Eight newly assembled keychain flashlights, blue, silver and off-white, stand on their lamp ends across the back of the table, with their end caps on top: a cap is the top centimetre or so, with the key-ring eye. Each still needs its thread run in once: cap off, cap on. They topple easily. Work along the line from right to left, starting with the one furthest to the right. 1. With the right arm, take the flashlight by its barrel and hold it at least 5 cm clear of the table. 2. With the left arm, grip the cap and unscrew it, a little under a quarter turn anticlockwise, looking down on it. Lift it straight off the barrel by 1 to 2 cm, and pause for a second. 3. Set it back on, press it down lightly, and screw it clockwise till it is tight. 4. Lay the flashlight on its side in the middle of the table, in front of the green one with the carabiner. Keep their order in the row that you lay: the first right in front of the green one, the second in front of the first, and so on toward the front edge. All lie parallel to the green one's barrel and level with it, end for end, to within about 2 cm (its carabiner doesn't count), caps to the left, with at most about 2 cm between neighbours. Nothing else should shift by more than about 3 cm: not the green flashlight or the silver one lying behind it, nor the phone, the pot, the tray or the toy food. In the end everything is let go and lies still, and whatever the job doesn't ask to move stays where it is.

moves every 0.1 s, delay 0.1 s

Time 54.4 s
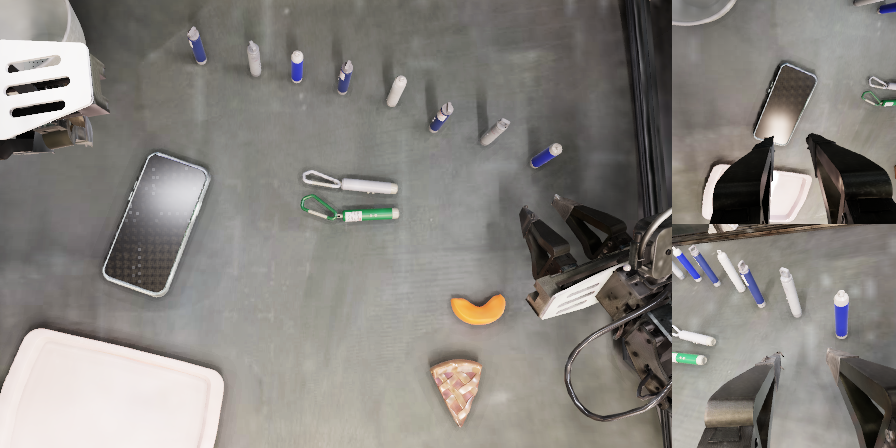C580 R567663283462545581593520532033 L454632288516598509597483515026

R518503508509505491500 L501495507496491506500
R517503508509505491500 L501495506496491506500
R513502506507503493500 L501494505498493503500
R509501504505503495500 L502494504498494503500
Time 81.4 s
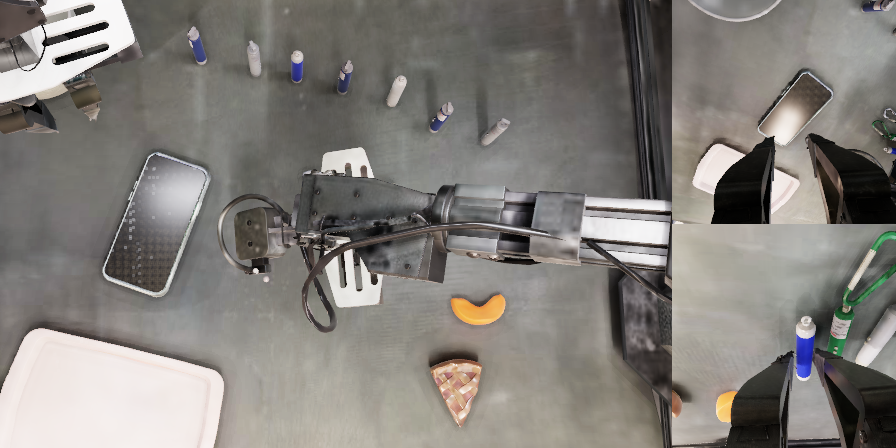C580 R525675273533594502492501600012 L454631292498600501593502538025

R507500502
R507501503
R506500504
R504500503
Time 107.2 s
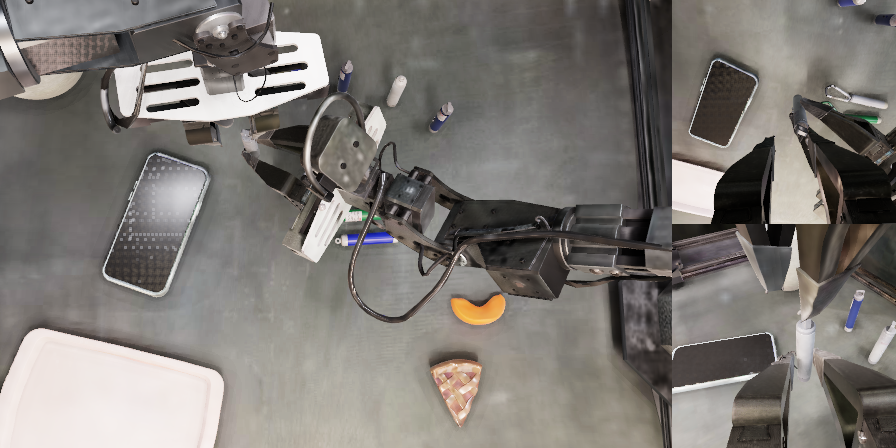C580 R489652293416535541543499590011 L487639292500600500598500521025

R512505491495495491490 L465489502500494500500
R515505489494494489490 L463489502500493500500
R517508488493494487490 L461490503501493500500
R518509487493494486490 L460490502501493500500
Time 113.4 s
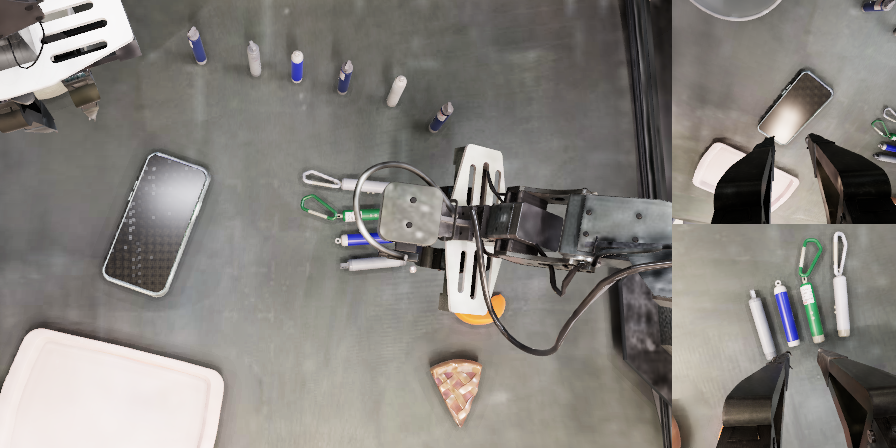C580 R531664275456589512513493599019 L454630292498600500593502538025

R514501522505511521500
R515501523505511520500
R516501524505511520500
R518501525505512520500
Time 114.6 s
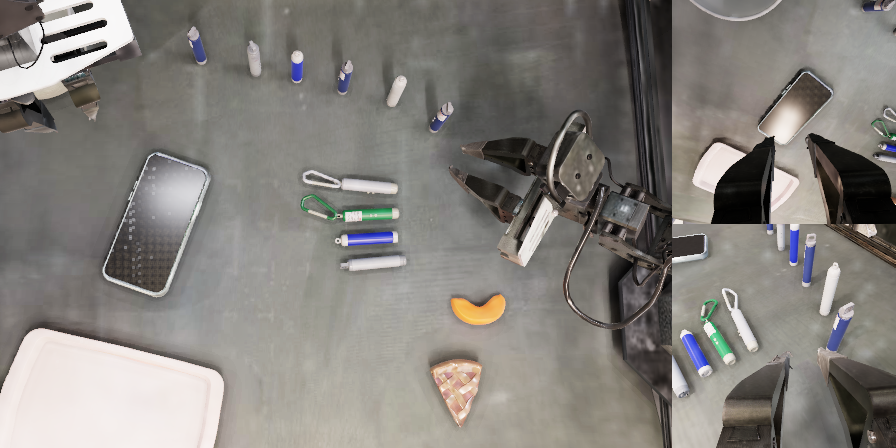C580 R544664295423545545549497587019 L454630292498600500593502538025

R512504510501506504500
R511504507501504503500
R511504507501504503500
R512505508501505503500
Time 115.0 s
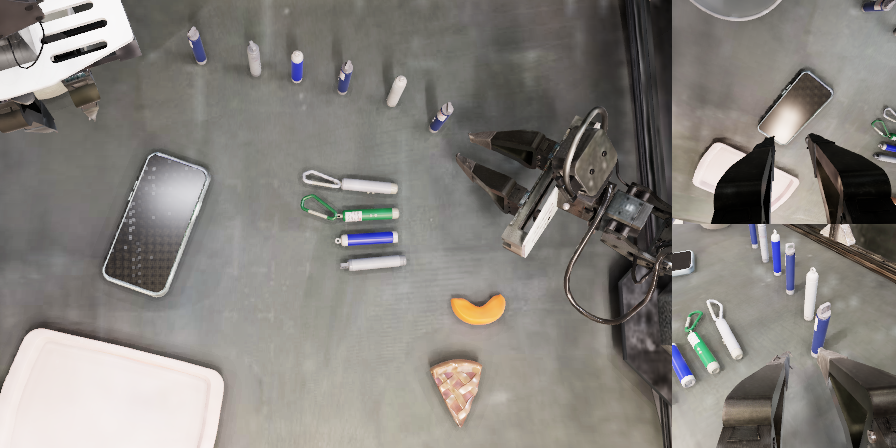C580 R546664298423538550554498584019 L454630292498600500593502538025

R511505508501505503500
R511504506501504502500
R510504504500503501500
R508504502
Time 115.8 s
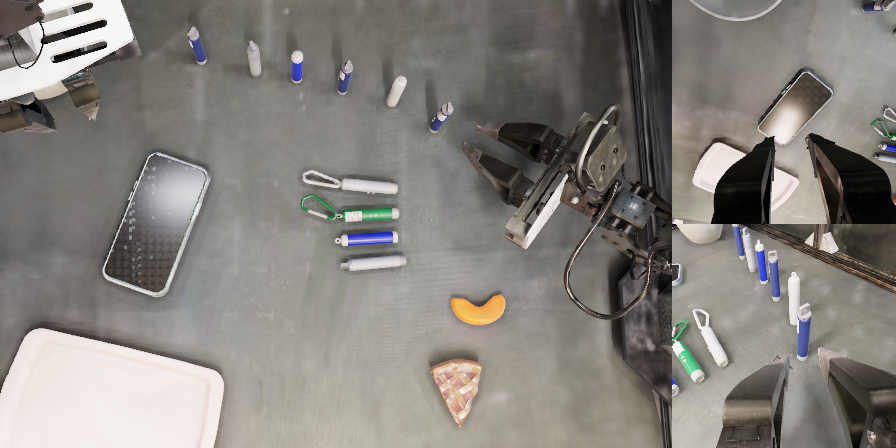C580 R548664301423534555558499582019 L454630292498600500593502538025

R505503500
R503502500
R502501500
hold
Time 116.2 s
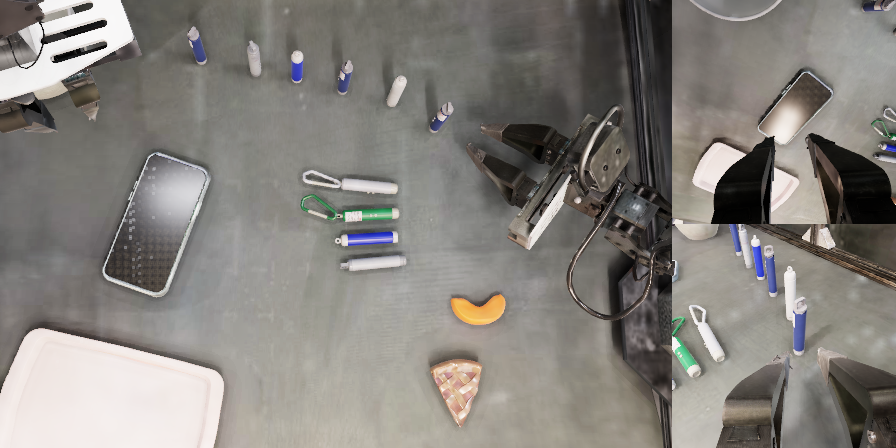C580 R550665301424534555558500581019 L454630292498600500593502538025

hold
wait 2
R493505505500500500513
R487510510500500500513
R483510512501500500508
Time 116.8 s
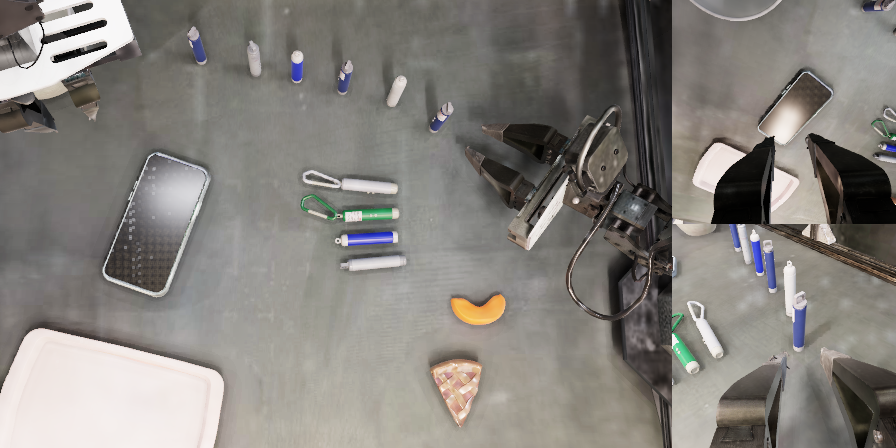C580 R549666301424536555559500581027 L454630292498600500593502538025

R484507512
R487505510
R489502509
R489500508
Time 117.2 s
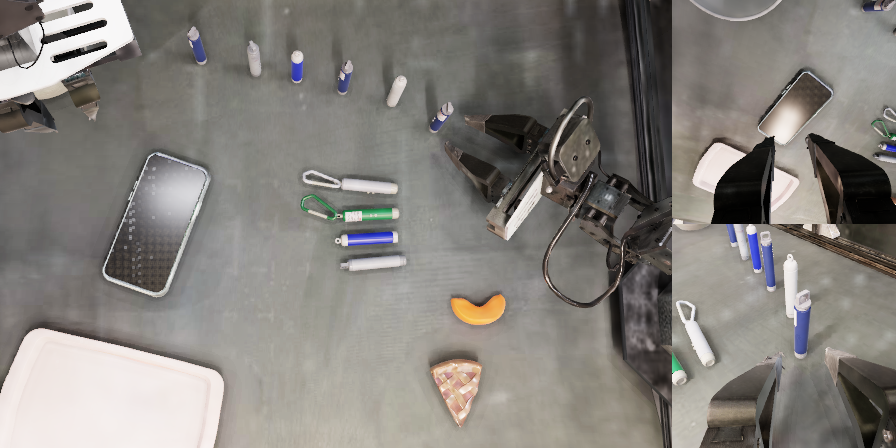C580 R545670304425536555559500581031 L454630292498600500593502538025

R489499508
R490499508
R490499508
R490499508
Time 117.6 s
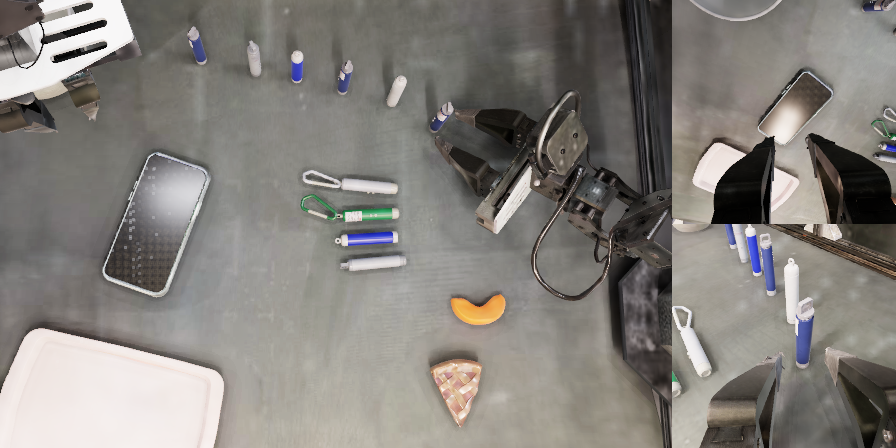C580 R543671306424536555559500581031 L454630292498600500593502538025

R493499506
R495498504
R496498503
R496497503
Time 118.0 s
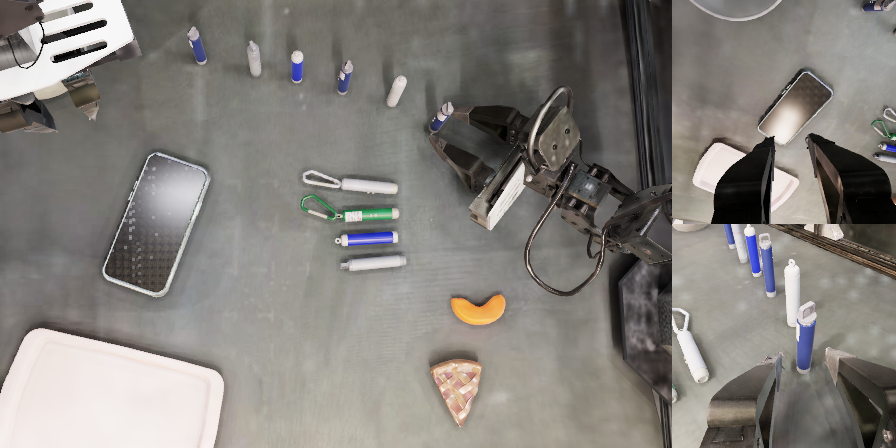C580 R542671307425536555559500581031 L454630292498600500593502538025

R496497503
R496497503
R497498502
R498498501
R499498501
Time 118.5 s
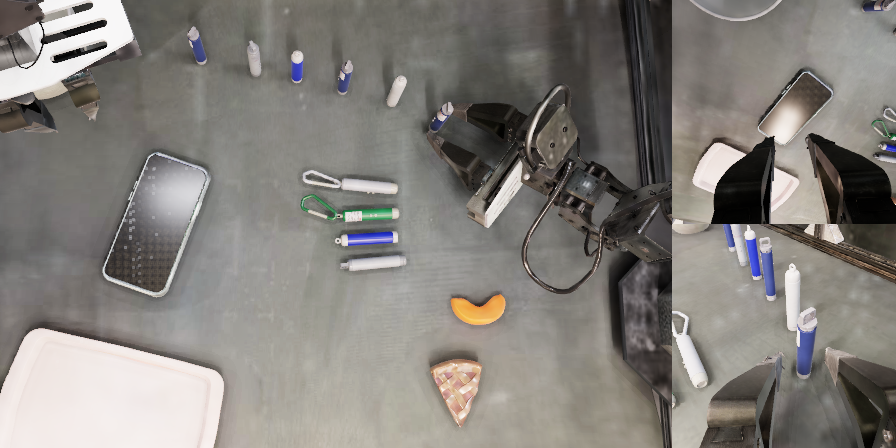C580 R541671307424535555559499581031 L454630292498600500593502538025

hold
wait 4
R500499500500500501469
R500499501500500501469
R500499501500500500482
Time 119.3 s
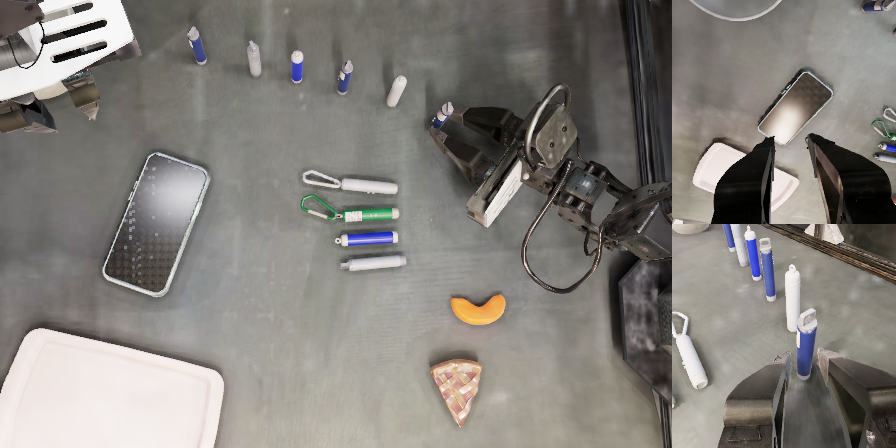C580 R541671307424535555558499581015 L454630292498600500593502538025

R500500500500500500489
R500500500500500500489
R500499500500500501489
R499493500
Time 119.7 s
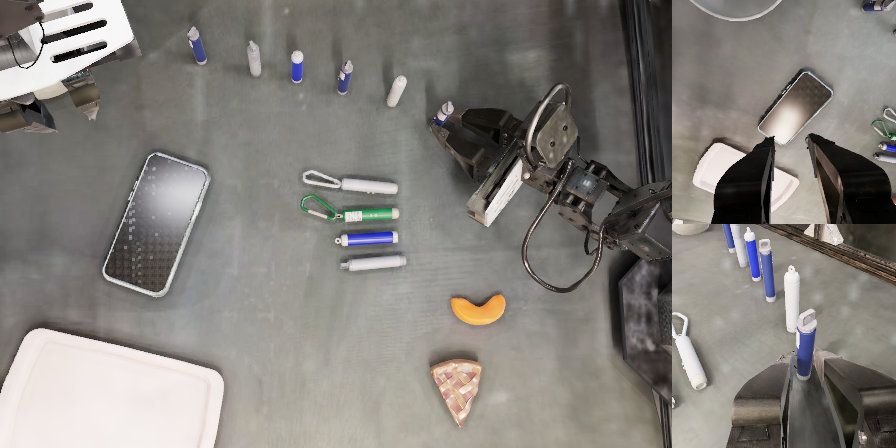C580 R541670307424535555558499581012 L454630292498600500593502538025

R500487500
R494475498503500501490
R490468496505500502490
R491478494503499501490
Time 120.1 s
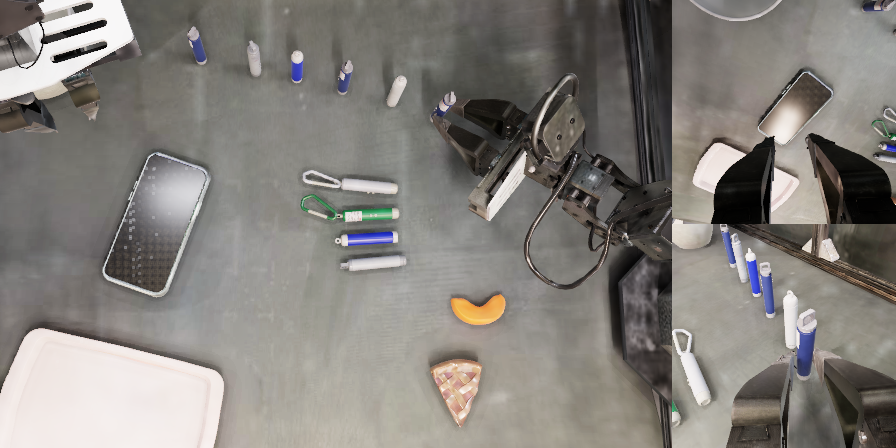C580 R540664308424532557559498581012 L454630292498600500593502538025

R481486490502496500490 L512501499
R471489489502495500490 L524503499
R465487488502494500490 L530503500
R462489487501494500490 L533503499
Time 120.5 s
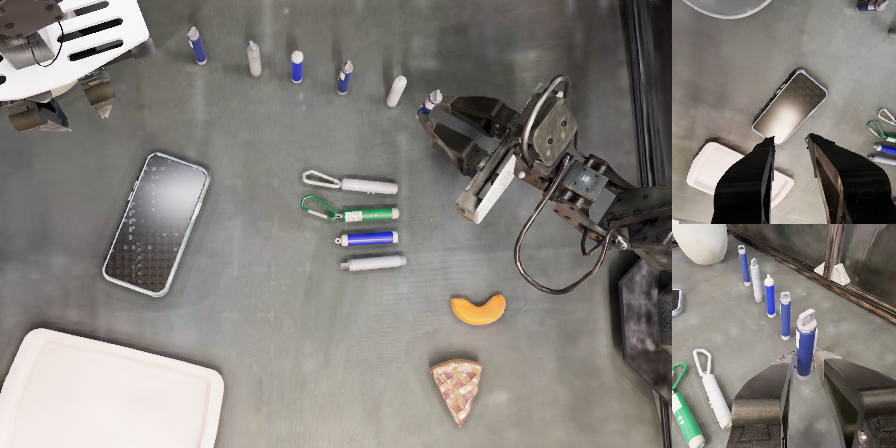C580 R533658306422530555556496582012 L458631292498600500592502539025

R461493487500495499490 L535503500
R461495487500495499490 L534503500
R459496486499495499490 L534503499
R459498486498495498490 L535504499
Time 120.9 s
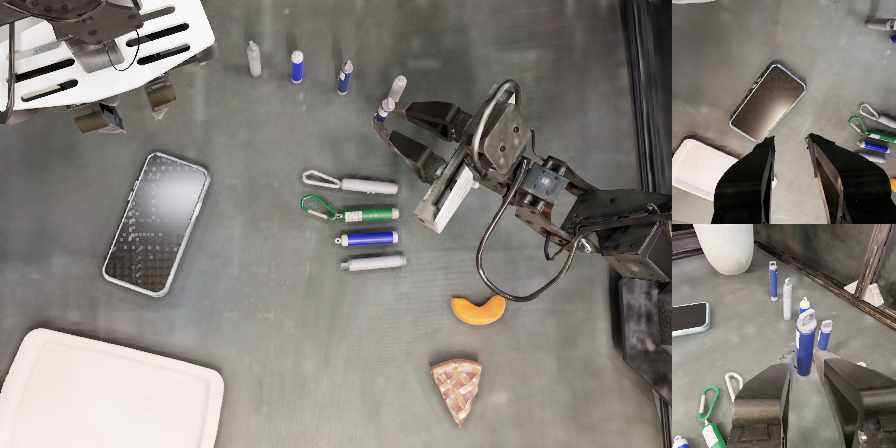C580 R520655303419529551552495585012 L469633293498600500592502539025

R461500486498496498490 L533503499
R460499486498496498490 L533504498
R459499486497496498490 L533504498
R462499486497496498490 L531504498
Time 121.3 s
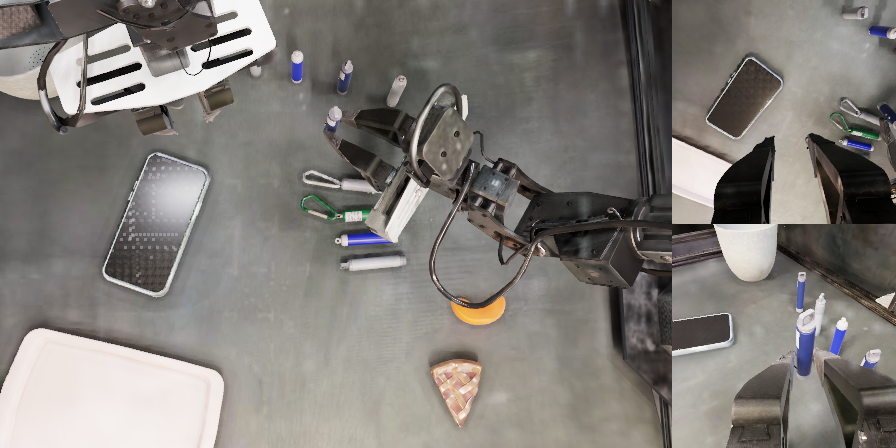C580 R507653299418532547548495588012 L479635293498600500592502539025

R473500489498497499490 L522503498
R477500490 L515502498
R478500491498498500490 L512501498
R479501490498497500490 L512500498
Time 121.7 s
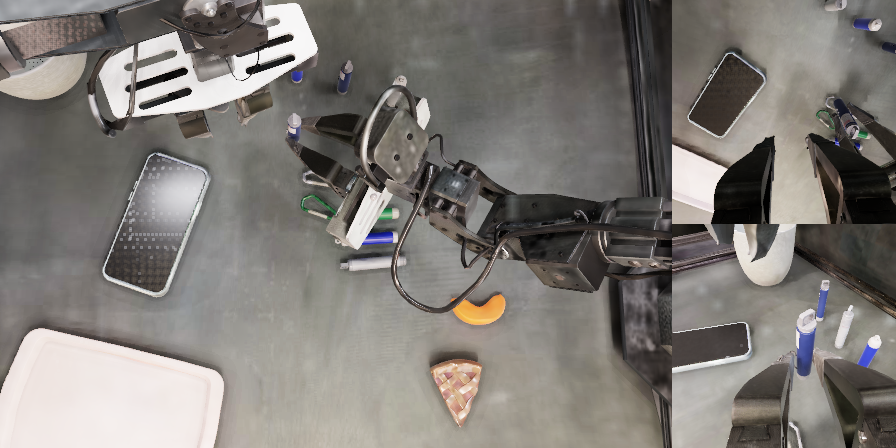C580 R499653297417533545546497589012 L486636293498600500592502538025

R481499491499497500490 L511500498
R484500492 L510500497
R486500492499498499490 L508499497
R487500492 L507498498
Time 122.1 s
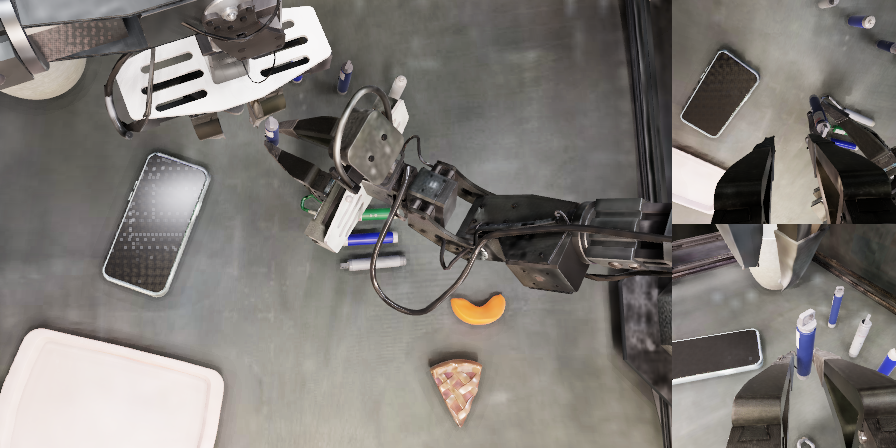C580 R494652296416534543545498589012 L488637293498600500592502538025

R487500493 L508499498
R487501492499498500490 L507499498
R489501493 L507499498
R492500493 L506498497
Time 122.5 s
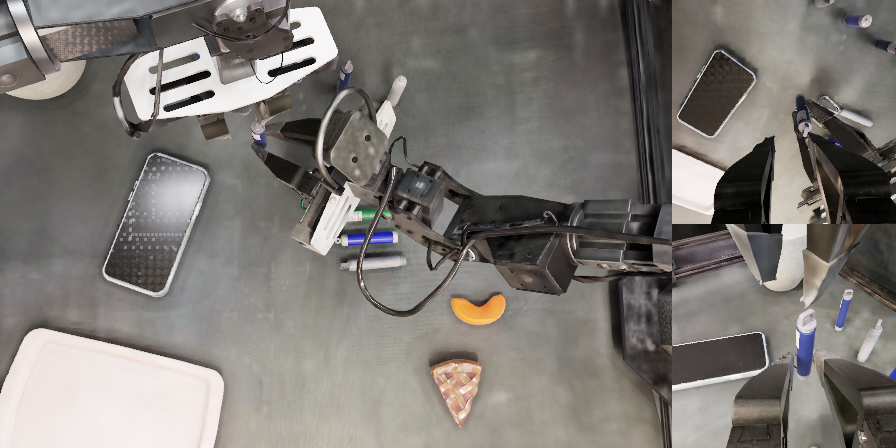C580 R491652295416535542544498590012 L489638293498600500592502539025

R494500494 L505498497
R495500494 L504498497
R496501494 L504497498
R496501494 L504497498
R496501494 L504497498
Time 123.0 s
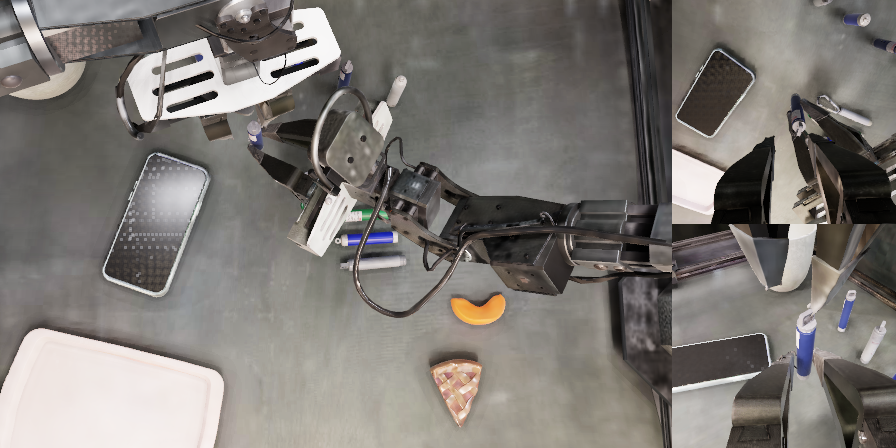C580 R490652294416535542544499590012 L490638293498600500592502538025

R496500495 L502499498
R498500498 L502499498
L501499499
hold
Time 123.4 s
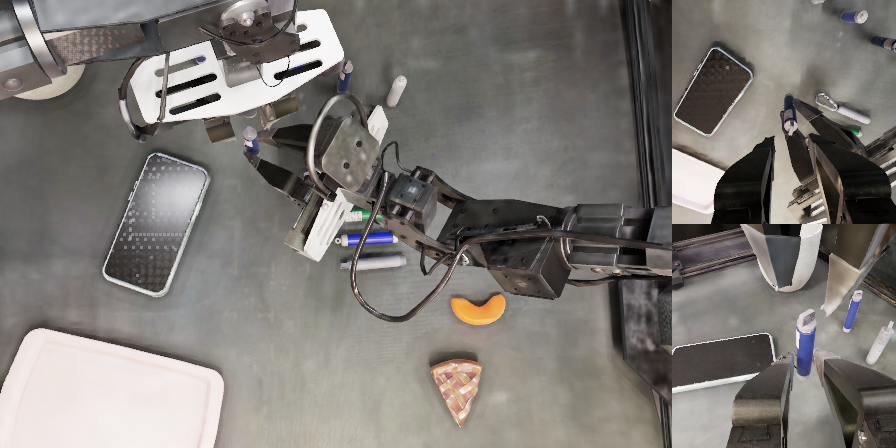C580 R489652293416535541543499590012 L490637293498600500592502538025

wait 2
L500504501
L500510501
L500512501
L498511500
L497512500
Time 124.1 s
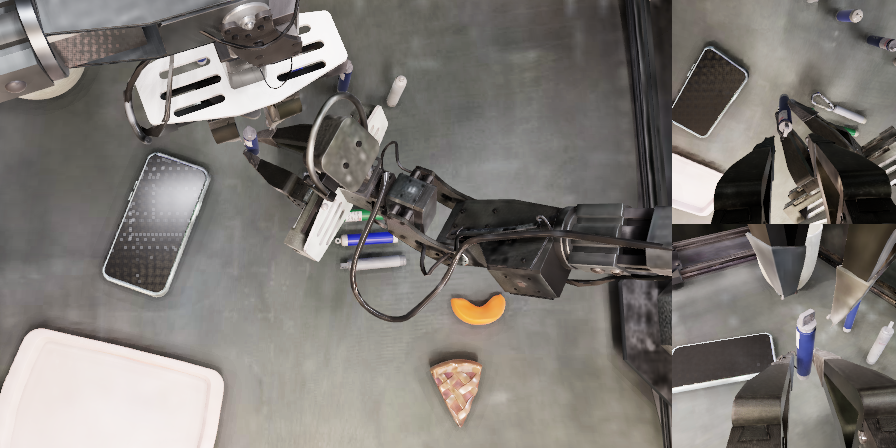C580 R489652293416535541543499590012 L491638293500600501592500538025

L496512499
L496513499
L496513500
L497510500
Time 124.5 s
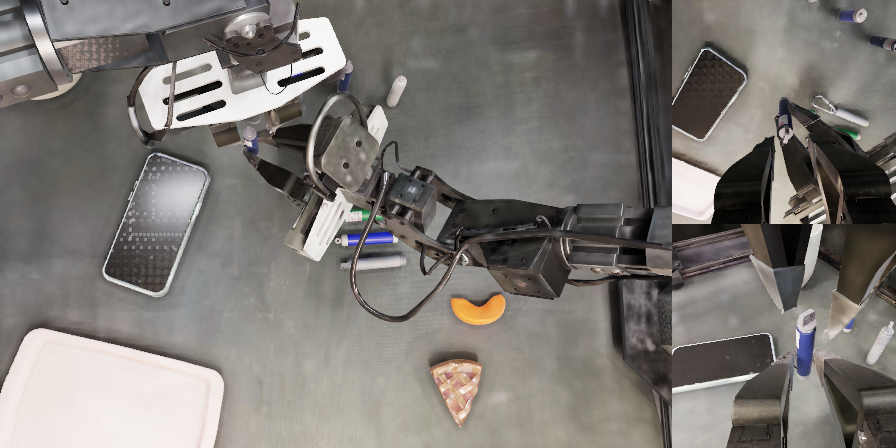C580 R489652293416535541543499590012 L491641293500600501592500538025

L496508500
L496506500
L496505500
L496505499
L496505500
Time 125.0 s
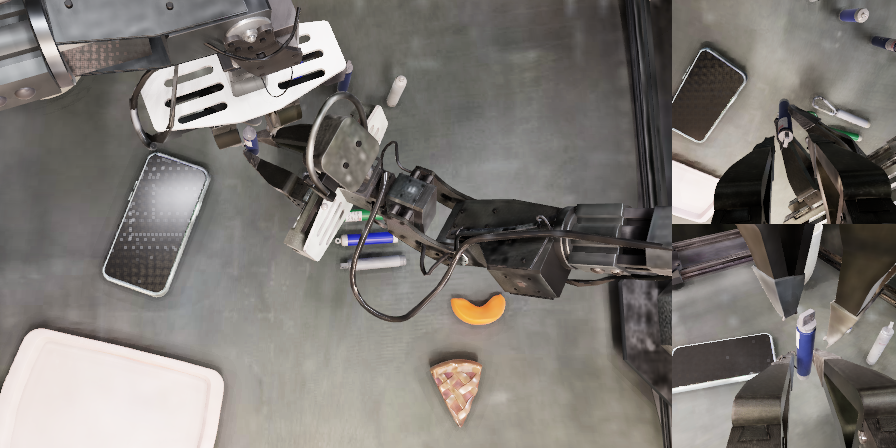C580 R489652293416535541543499590012 L491642293500600501592500538025

L497504500
L498502500
hold
hold
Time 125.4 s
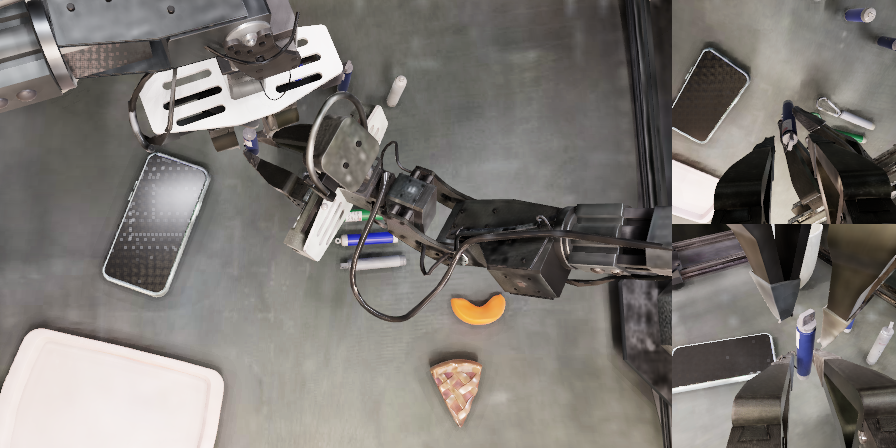C580 R489652293416535541543499590012 L491643293498600500592501538025

hold
hold
L500500500500500500474
L500500500500500500474
L501500500500500500487
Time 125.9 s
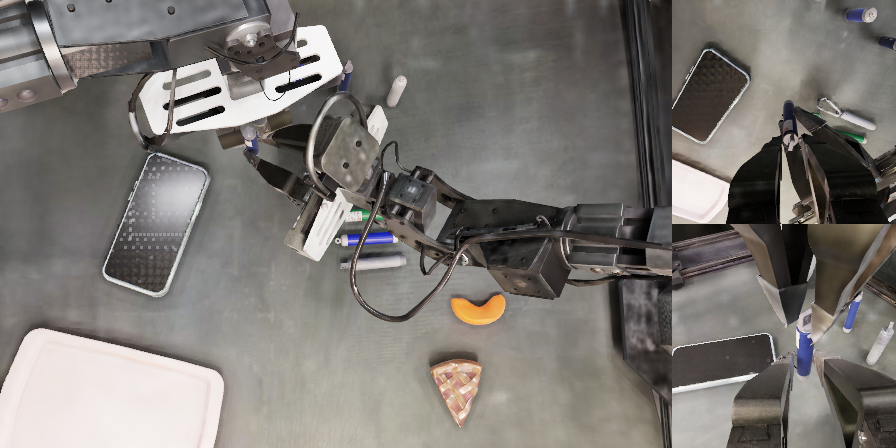C580 R489652293416535541543499590012 L490643293498600500592501538012

L500500500500500500490
L500500500500480500490
L501500500500460500490
L500499500500446500490
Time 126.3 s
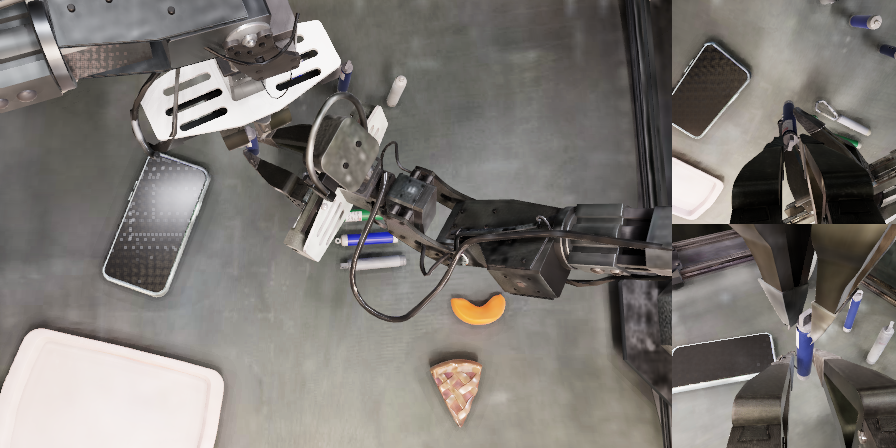C580 R489652293416535541543499590012 L491643293498600500585502552010

L500499500500440500490
L500498500500438500490
R499497500 L500498499500438499490
L499497499500448499490
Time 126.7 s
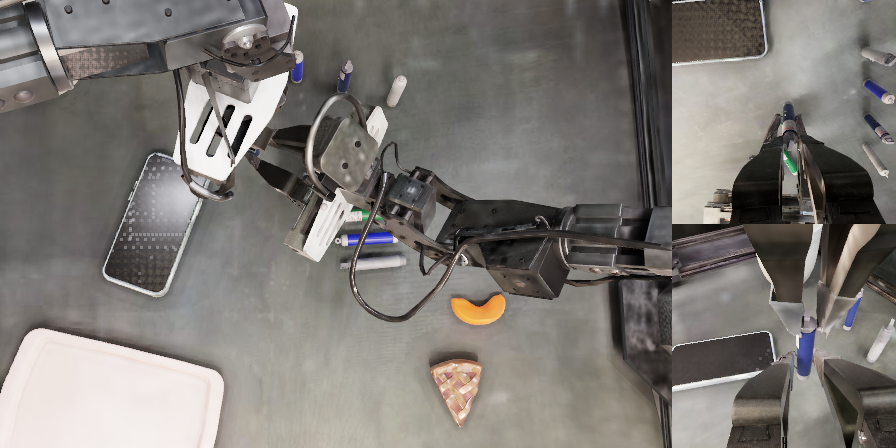C580 R489653293416536541543499590012 L491644293497600500525501597010

R499497500 L499497499500458499490
L499496499500477500490
L499494499500491500490
L500487499
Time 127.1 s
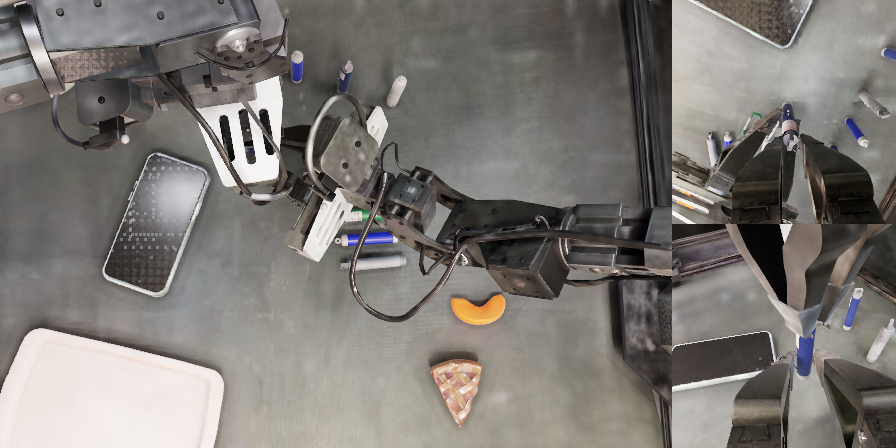C580 R489653293416536541543499590012 L491644293498600500480500598010

L500481499
L500484499
L501486500
L502489500
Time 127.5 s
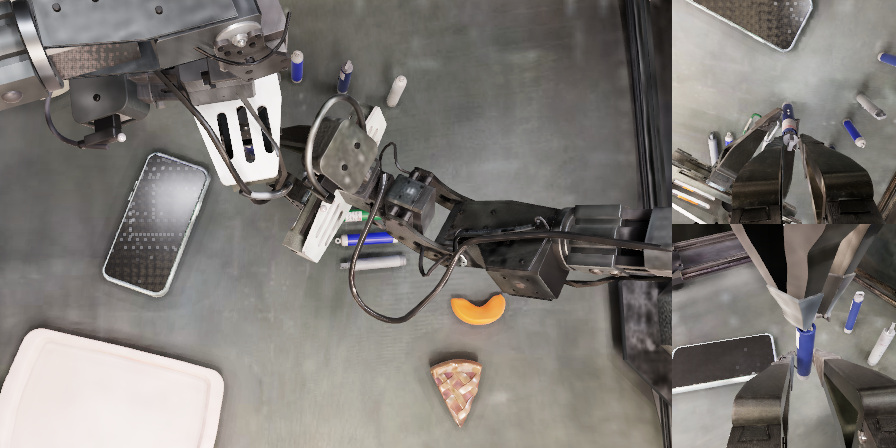C580 R489652293416535541543499590012 L490642293496600499479500598010

L503490500
L503490500
L503490500500500497490
L502493500
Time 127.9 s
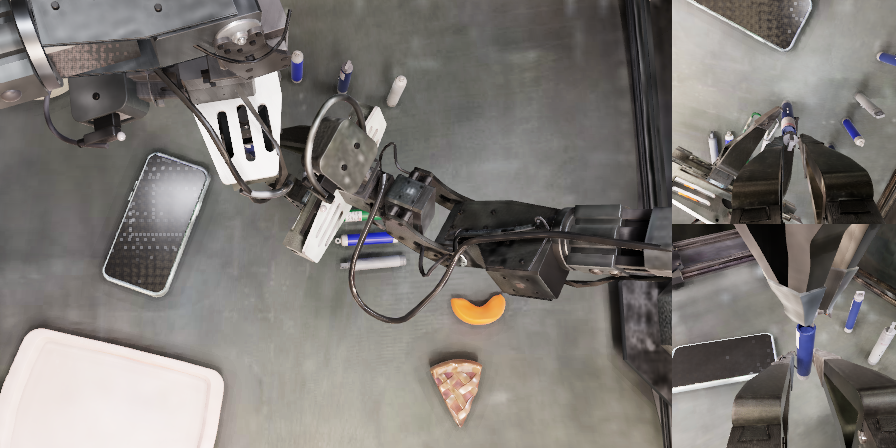C580 R489652293416535541543499590012 L490641293496600500479500598010

L502493499
L501496500
L500497500
hold
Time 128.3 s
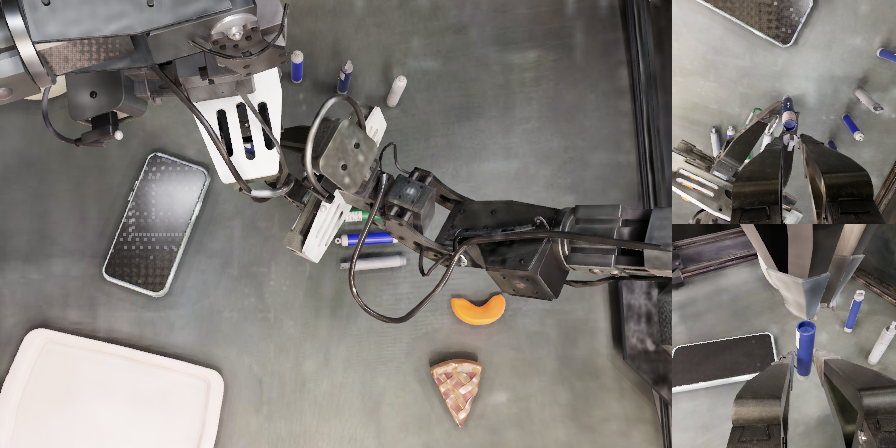C580 R489653293416535541543499590012 L491639292498600500479500598010

hold
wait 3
L498504500
L497507501
L496509500
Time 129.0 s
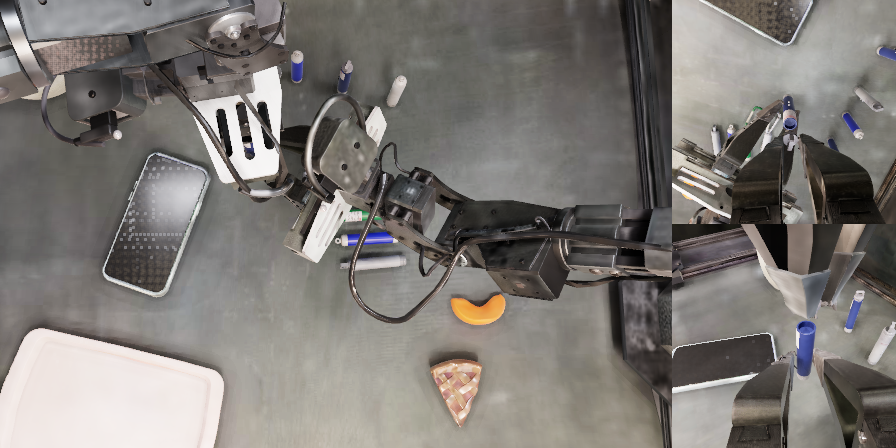C580 R489652293416535541543499590012 L491639292499600500479500598010

L495511500
L496511500
L497511500
L496511500
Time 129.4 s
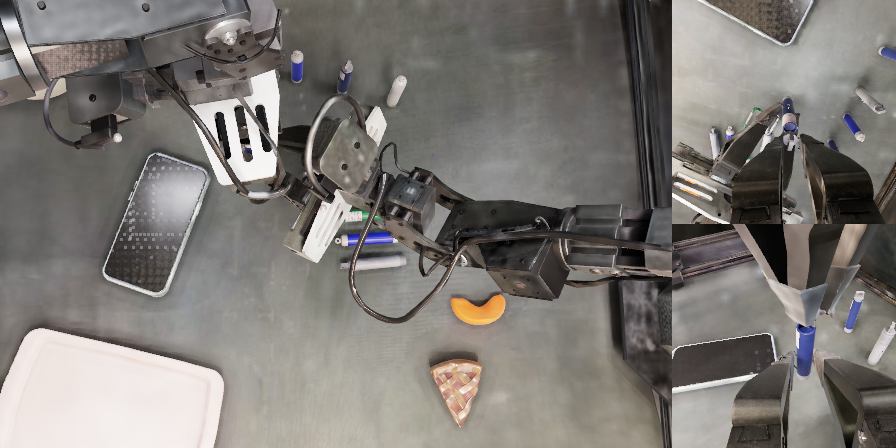C580 R489652293416535541543499590012 L491641293499600500479500598010

L497511500
L497511500
L497510500
L497509500
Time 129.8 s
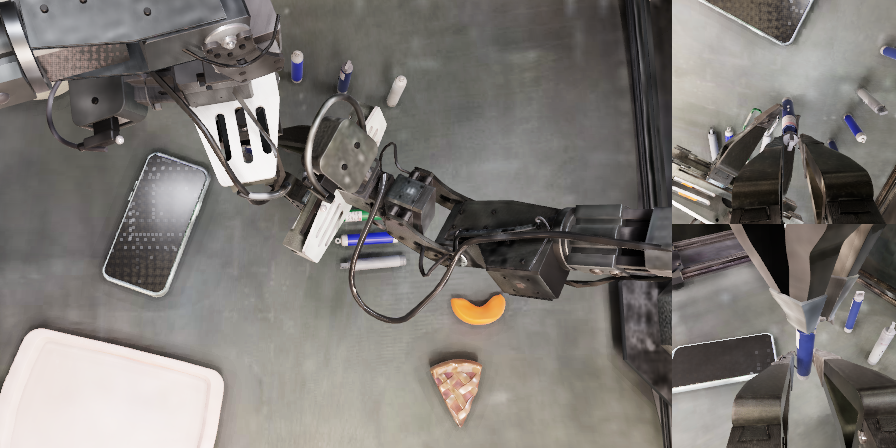C580 R489652293416535541543499590012 L491642293500600500479500598010

L497508500
L497508499
L497508499
L497508500
L497508500
L498506500
L499505500
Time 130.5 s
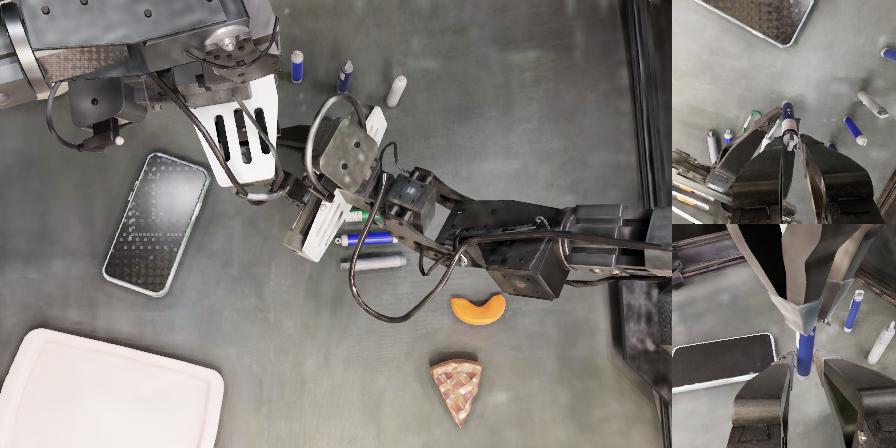C580 R489652293416535541543499590012 L491643293499600500479500598010

L499504500
L499503500
L499503500
L499502500
L499502500
L499502500500512501490
L499502500500524501490
L499502500501541501490
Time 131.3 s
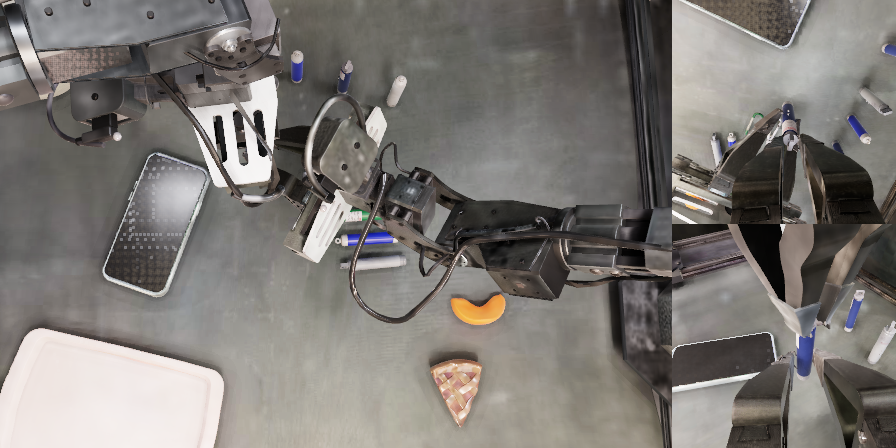C580 R489653293416535541543499590012 L491643292499600500488500599010

L499502501501553501490
L499502502500559501490
L499501501500561501490
L499501501500561501490
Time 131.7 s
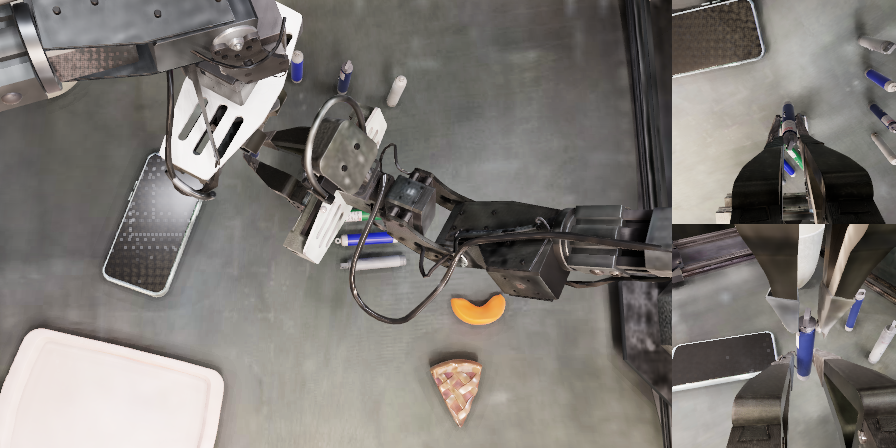C580 R489653293416535541543499590012 L490644292499600500554501584010

L500501501500561500490
L499501502501547500490
L500501501501535501490
L500501502501519501490
